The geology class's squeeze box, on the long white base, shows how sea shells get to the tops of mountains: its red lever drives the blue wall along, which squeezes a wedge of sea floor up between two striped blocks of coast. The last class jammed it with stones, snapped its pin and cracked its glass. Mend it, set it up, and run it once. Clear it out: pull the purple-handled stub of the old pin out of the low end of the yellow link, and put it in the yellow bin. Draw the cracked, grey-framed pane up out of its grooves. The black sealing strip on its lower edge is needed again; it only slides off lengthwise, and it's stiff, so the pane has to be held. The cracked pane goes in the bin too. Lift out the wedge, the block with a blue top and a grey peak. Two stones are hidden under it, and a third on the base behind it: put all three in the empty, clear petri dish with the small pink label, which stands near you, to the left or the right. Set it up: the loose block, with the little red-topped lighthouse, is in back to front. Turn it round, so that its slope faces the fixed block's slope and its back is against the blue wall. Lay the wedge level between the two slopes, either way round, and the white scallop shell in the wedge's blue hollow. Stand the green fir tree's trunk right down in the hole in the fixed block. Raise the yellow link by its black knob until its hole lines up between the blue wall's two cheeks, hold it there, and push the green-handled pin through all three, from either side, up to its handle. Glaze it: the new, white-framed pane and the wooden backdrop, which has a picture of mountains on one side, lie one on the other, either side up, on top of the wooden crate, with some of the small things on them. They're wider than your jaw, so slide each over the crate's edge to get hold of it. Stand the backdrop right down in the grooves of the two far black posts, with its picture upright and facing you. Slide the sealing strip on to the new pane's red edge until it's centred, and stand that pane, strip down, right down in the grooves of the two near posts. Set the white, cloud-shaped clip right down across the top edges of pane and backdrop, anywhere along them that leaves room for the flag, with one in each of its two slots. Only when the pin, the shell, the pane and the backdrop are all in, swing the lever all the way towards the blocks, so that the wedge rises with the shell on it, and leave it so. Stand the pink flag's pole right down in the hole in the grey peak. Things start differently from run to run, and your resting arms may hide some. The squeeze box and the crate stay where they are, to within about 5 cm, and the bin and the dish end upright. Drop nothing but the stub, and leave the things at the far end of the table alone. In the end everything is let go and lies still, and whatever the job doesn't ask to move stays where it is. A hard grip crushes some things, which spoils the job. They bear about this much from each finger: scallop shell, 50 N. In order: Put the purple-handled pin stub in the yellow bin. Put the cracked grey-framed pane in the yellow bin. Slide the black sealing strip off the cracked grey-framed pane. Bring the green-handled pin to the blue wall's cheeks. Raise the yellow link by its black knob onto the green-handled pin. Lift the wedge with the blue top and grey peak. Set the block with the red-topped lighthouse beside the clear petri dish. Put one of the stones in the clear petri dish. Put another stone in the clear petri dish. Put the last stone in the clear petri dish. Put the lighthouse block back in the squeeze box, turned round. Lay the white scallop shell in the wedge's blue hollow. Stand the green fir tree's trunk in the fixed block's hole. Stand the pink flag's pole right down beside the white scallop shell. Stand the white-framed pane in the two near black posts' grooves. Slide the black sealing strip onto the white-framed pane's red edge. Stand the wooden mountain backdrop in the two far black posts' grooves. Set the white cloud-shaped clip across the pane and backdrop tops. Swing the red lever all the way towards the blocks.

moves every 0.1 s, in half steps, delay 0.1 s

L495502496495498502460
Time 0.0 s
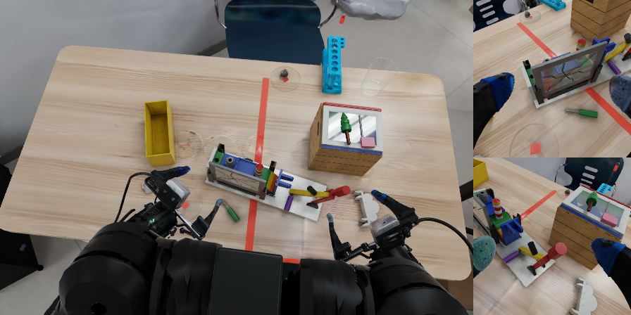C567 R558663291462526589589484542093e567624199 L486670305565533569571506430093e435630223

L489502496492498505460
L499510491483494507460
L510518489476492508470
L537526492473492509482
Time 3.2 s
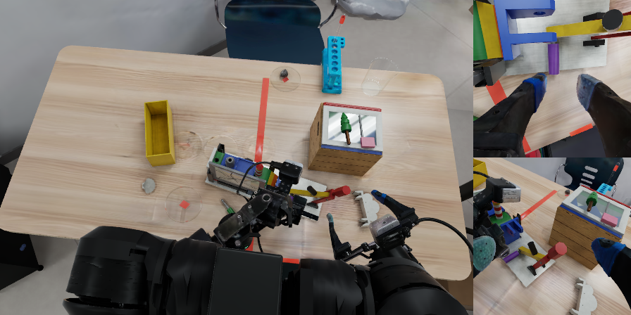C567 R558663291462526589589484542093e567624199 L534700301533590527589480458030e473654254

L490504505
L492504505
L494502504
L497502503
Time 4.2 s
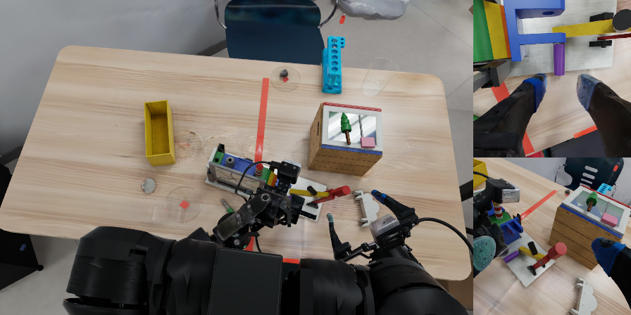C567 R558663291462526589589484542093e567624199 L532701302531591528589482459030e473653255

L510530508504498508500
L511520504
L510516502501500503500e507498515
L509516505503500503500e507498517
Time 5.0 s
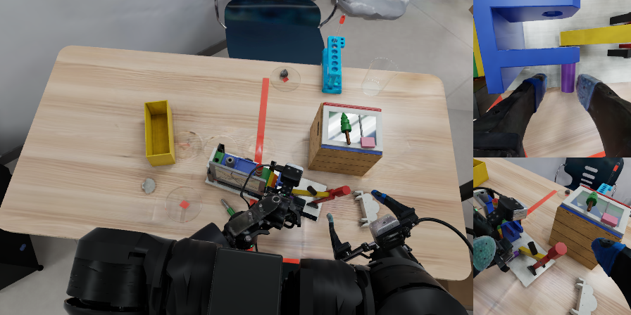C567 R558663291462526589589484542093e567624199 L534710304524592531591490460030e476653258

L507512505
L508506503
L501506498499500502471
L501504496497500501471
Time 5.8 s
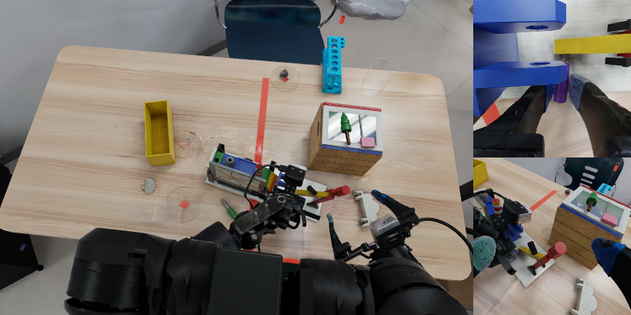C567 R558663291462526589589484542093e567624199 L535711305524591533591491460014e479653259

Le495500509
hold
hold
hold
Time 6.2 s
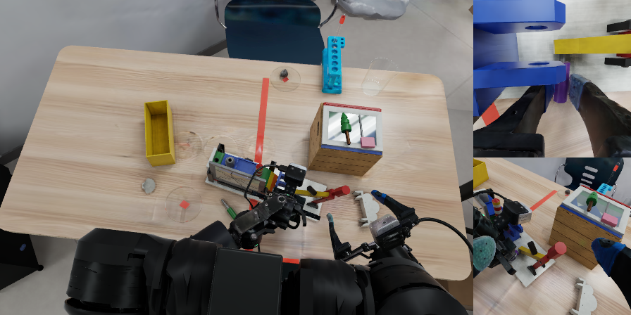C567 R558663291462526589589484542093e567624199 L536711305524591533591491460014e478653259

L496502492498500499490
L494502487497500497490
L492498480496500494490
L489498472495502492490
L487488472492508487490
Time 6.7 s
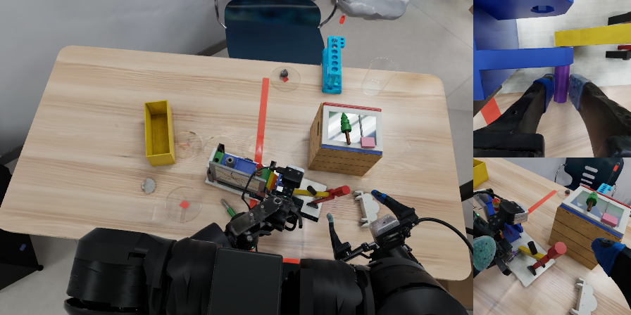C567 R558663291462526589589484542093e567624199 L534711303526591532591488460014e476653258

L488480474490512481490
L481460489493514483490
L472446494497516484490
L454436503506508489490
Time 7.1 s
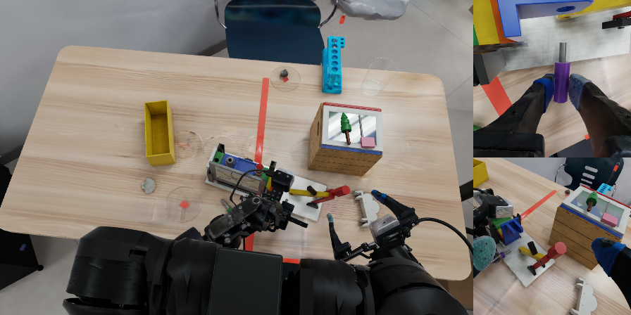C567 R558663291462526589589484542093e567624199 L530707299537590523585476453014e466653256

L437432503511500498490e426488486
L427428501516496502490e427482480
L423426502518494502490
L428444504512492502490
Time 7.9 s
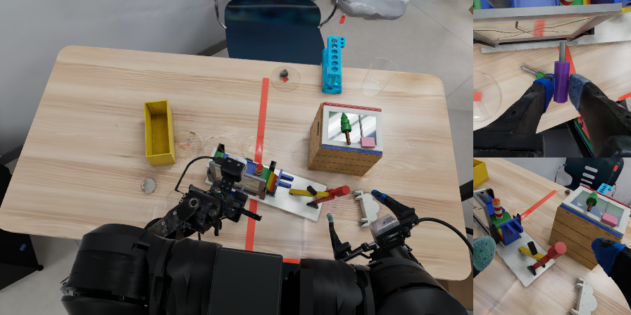C567 R558663291462526589589484542093e567624199 L502687302533588536589485456014e442646250

L438482524500490500490
L437486526502490501490
L438486531502490501490
L439488529501492503490
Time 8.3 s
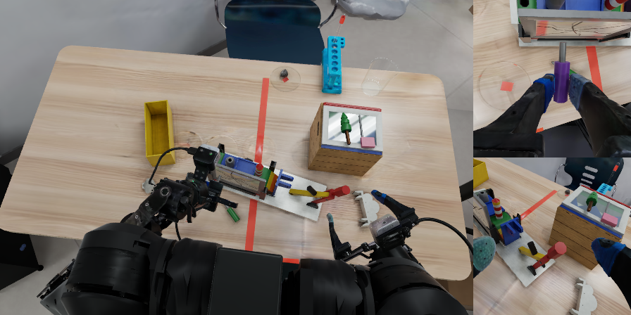C567 R558663291462526589589484542093e567624199 L488684307529588537592485463014e437643248

L443492539503492503490
L447498547502490505490
L452500551503490503490
L457500561505490504490
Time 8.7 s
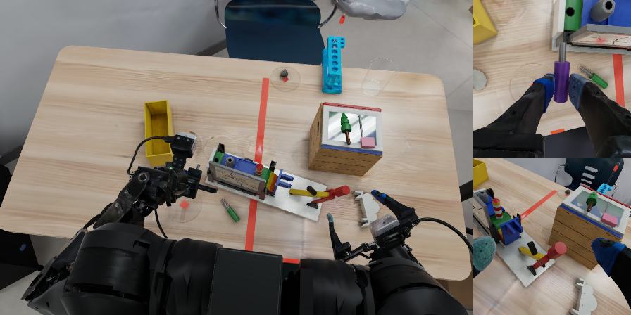C567 R558663291462526589589484542093e567624199 L477684314524589539594488469014e433640250

L460506564507490505490
L465504566508490503490
L466506564508490503490
L465506566508490503490
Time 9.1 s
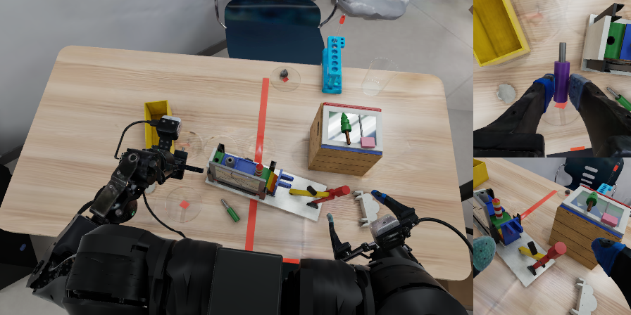C567 R558663291462526589589484542093e567624199 L467686326517589543597493475014e433640255

L469508561506490502490
L469508561505490504490
L473512556505492504490
L478510549506494502490
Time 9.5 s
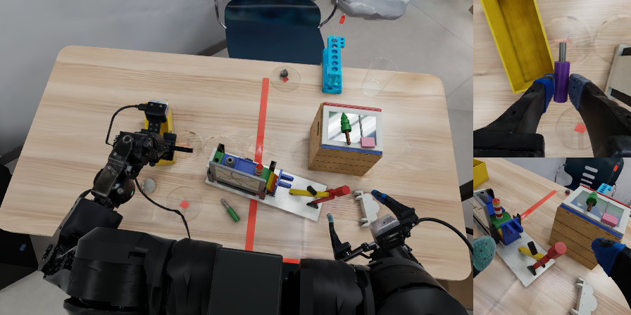C567 R558663291462526589589484542093e567624199 L459688338510588547599498483014e436641262

L488506532
L496512524503498499490
L500518519
L501520515503500499490
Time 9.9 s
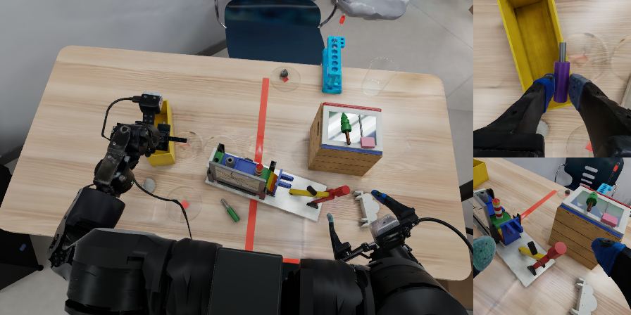C567 R558663291462526589589484542093e567624199 L455690344507587549599499486014e437642266

L501514515
L506510513
L508510507
L509512503
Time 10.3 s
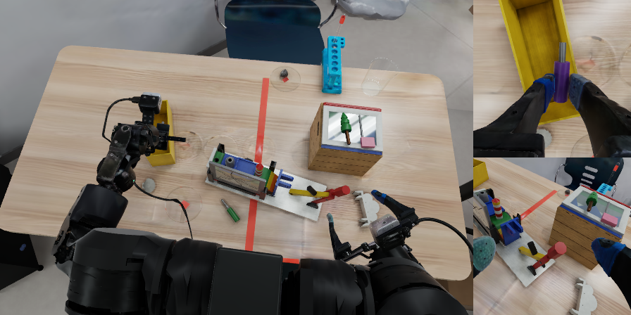C567 R558663291462526589589484542093e567624199 L453694346507587550599500487014e439642267

L511514500
L509514499
L511508500
L510504502
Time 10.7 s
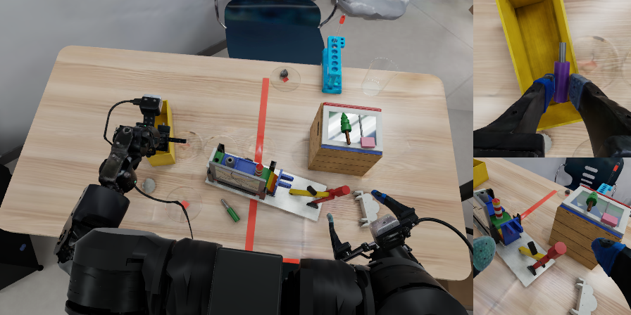C567 R558663291462526589589484542093e567624199 L453696346507586550599500487014e439642268

L510500502
L510500502
L510498502
L510500502
L508500501
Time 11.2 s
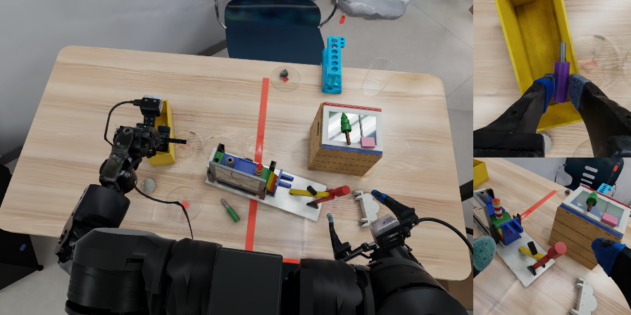C567 R558663291462526589589484542093e567624199 L454696346507586550599500487014e440643268

L506500500
hold
hold
L502500501499500502521
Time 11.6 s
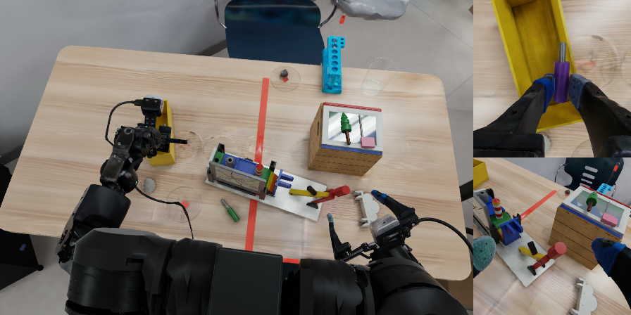C567 R558663291462526589589484542093e567624199 L454696346507586550599499487014e440643268

L502500501499500502521
L504500499498500499516
L504500499
hold
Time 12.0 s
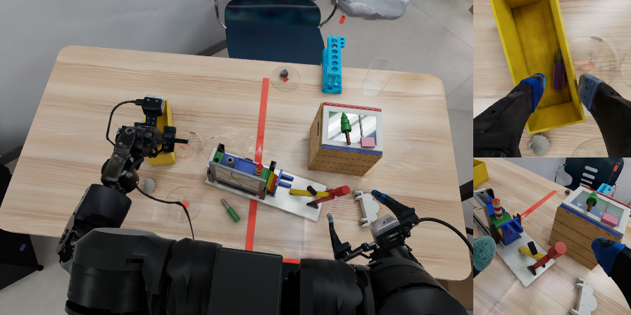C567 R558663291462526589589484542093e567624199 L455696346507586550599500486033e440643268

L496498501
L496498501
L493488495
L493476491
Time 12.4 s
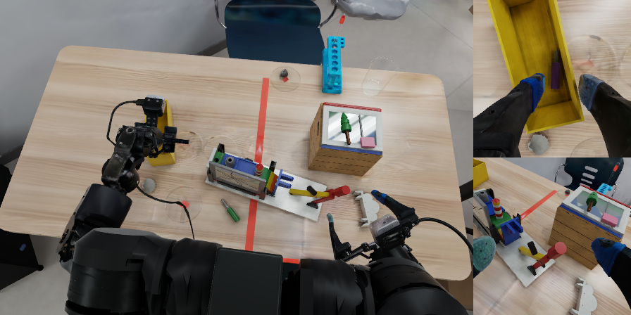C567 R558663291462526589589484542093e567624199 L455696346508587549599499486034e440643268

L509460482502508501500
L520456469499516504500
L546454468498528506500
L561454471499536508500
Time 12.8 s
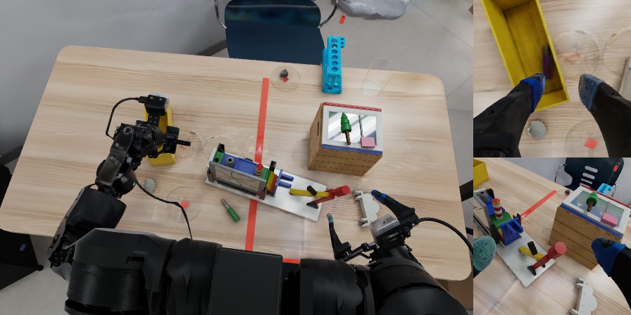C567 R558663291462526589589484542093e567624199 L459688342511587548597500478034e437641266

L566460471497536508500
L563462474497534508500
L543470486500524506500
L544472484501526504500
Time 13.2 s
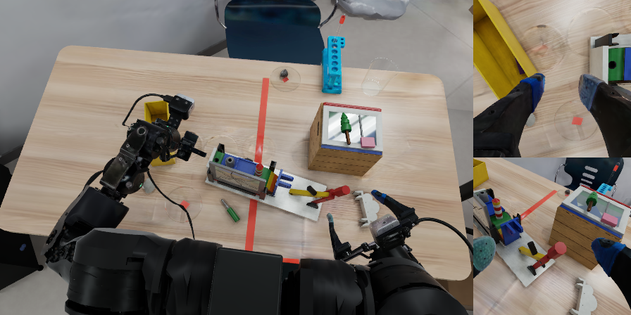C567 R558663291462526589589484542093e567624199 L472681336518589542590503456034e436640267

L553470477498530506500
L547472483499524504500
L544480484499528504500
L549484477496536505500e498484529
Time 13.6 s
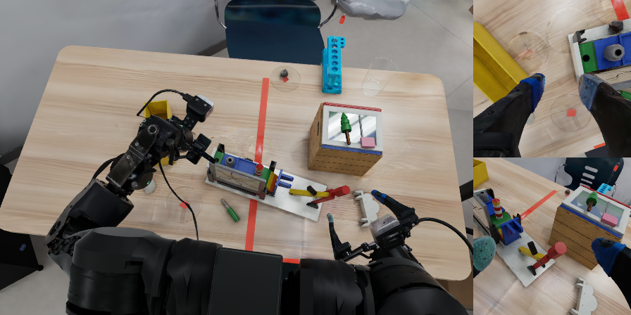C567 R558663291462526589589484542093e567624199 L480677332520591537580506440034e437639270

L549488477496538505500e495480532
L536494483499538508500
L528500482498538510500
L533502480495538509500
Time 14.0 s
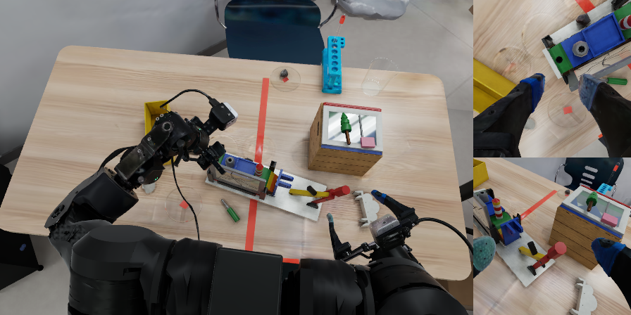C567 R558663291462526589589484542093e567624199 L489675327526592528560508420034e437637276

L537500481495538507500e505482534
L537500481495536507500e503476537
L531500484497538508500
L529500485497536508500
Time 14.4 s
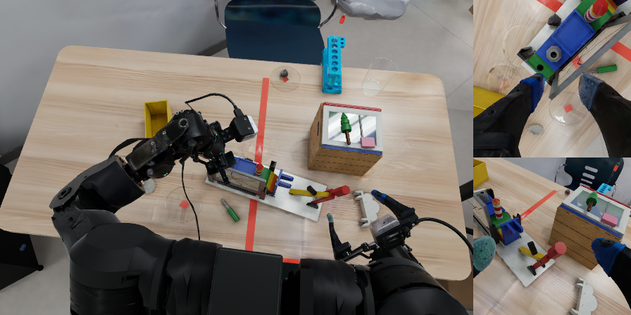C567 R558663291462526589589484542093e567624199 L497676322527595517535507407034e439635282

L535500479495538507500
L537500479495538507500e518478538
L537500481495538507500e518472543
L533498486499538508500
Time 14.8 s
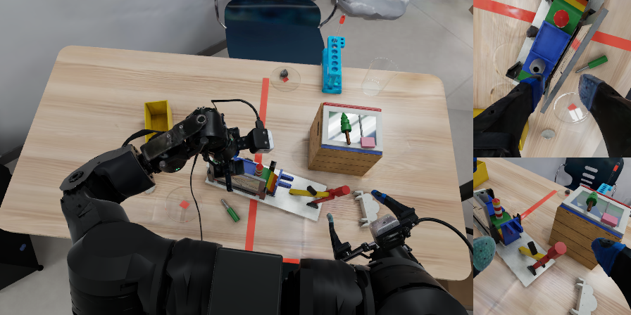C567 R558663291462526589589484542093e567624199 L503676317525597506508504400034e443632288

L533498484497536508500
L530500483495530507500
L520500490499522504500e515472529
L517502493499518504500e511466529
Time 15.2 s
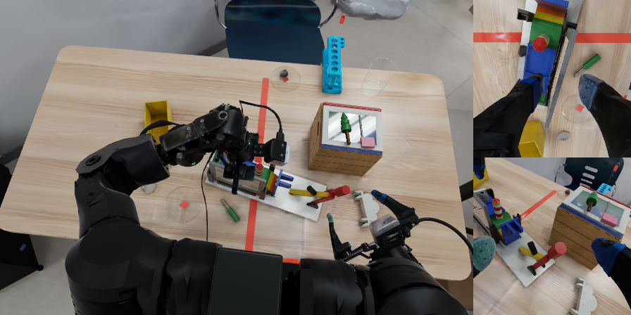C567 R558663291462526589589484542093e567624199 L510676313522598498484502401034e449630293

L511500498501516504500
L512500496499514504500
L514500490497514503500
L510500495499510502500e512482515
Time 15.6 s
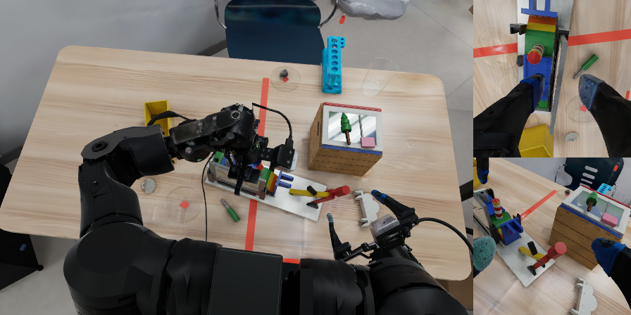C567 R558663291462526589589484542093e567624199 L513676312519598495473500404034e451626297

L510500495499510502500e510480514
L510498497499512502500
L510498497499508502500
L504500499
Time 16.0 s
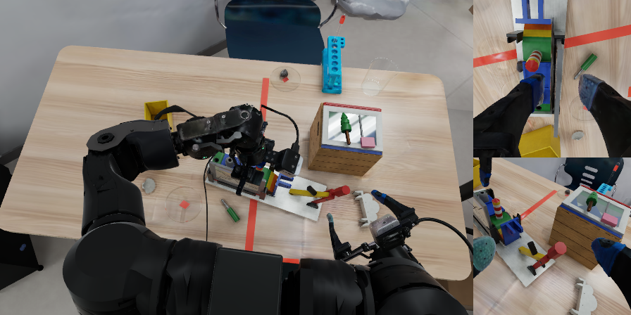C567 R558663291462526589589484542093e567624199 L515676311517598493466499406034e453624300

hold
hold
hold
L502512501500500500488
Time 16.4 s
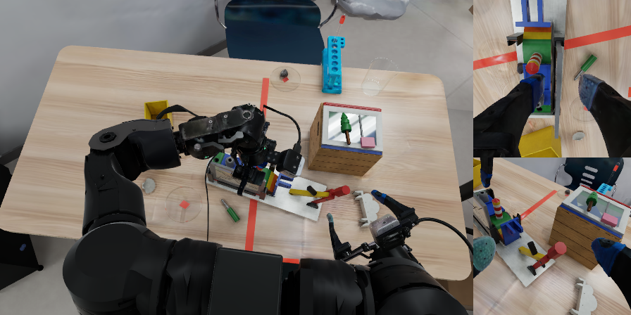C567 R558663291462526589589484542093e567624199 L515676311517598493465499406034e454624300

L503522499500500500488
L506530496500500500494
L507534492
L505530491
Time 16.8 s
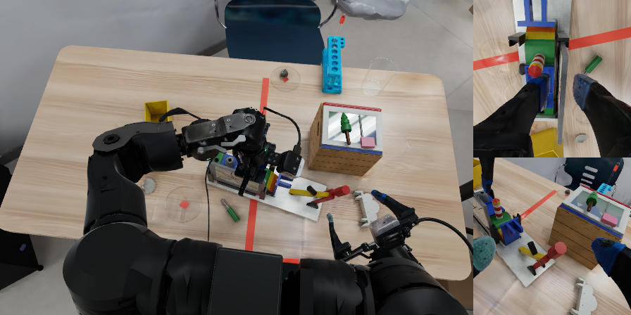C567 R558663291462526589589484542093e567624199 L516680312516599495465501406023e455625299

L504524495
L504518495
L502512494
L501512496
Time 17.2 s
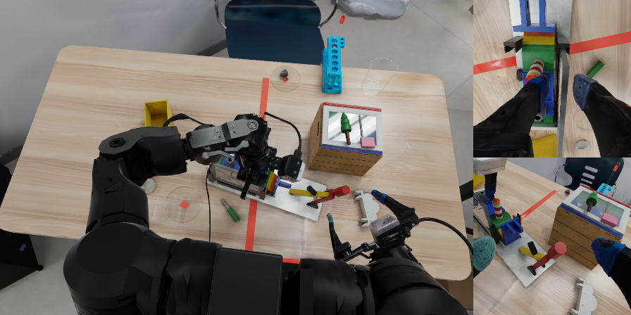C567 R558663291462526589589484542093e567624199 L517684311516599494465500406023e456627298

L503516497
L504518495e504518489
L502514494e504518489
L502508494498500499478
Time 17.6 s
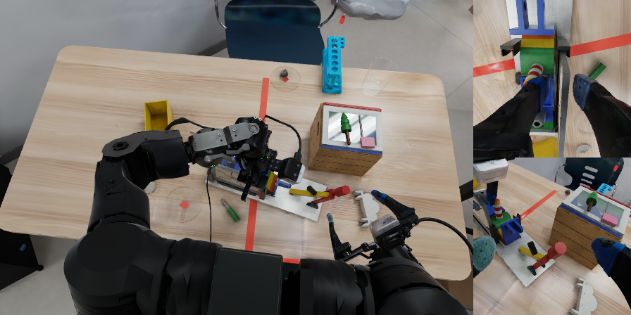C567 R558663291462526589589484542093e567624199 L517686311516598494465500406023e457629298

L501504498500500500478
L501502498500500500491
L502500501501500498495
L502500501501500498495
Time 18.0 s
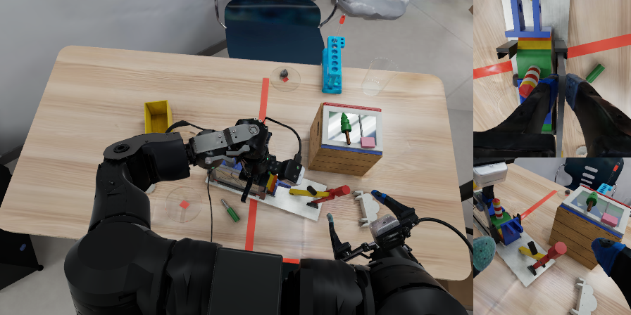C567 R558663291462526589589484542093e567624199 L517687310516598493464499407006e457630297

L499500502502500501495
hold
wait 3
L501492503
L501482504501498498495
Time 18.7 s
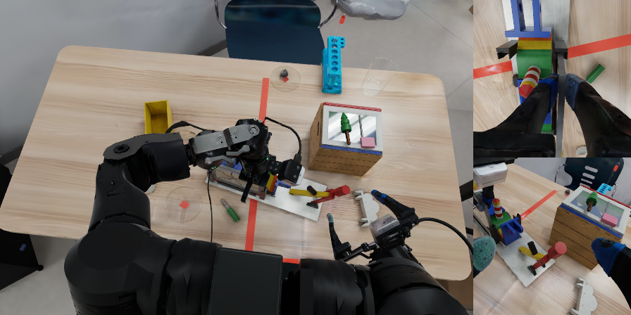C567 R558663291462526589589484542093e567624199 L517687310516598493464499407006e457630297

L499466502
Re518488502 L502454501
Re522486504 L504446501
R492504497 L503444499
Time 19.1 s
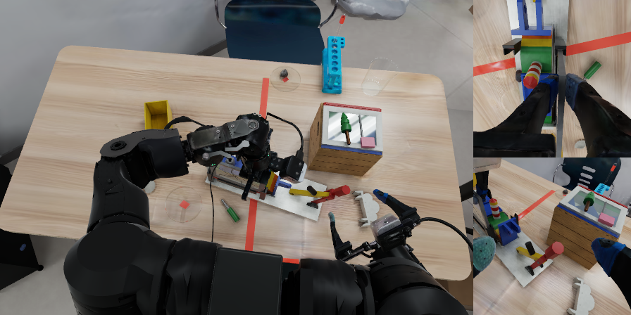C567 R559662292463526589589483542093e568623199 L517681310516598493464500407006e457628298

R496502499 L505442498
L506440496500500494495e489456519
L512440485498500482495e476460513
L511444481497500478495
